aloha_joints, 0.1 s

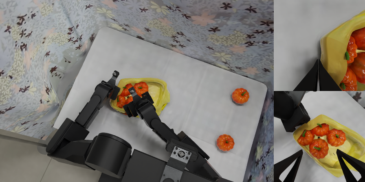R joints -20 -11 66 -91 -10 -15 74, 293 225 111, 34 47 -82, 81 -58 0, 94. L joints -11 -38 -2 105 37 5 -68, 325 362 49, 38 -4 -93, -11 -99 0, 1. Camera 11 110 1297, 27 10 -96, 36 -93 1
[-0.184, -0.661, -0.032, 1.830, 0.639, 0.081, -1.189, 0.01, -0.346, -0.185, 1.156, -1.587, -0.169, -0.267, 1.284, 0.94]

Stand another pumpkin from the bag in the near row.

[-0.179, -0.662, -0.033, 1.833, 0.637, 0.083, -1.195, 0.00, -0.331, -0.178, 1.167, -1.540, -0.173, -0.270, 1.224, 0.93]
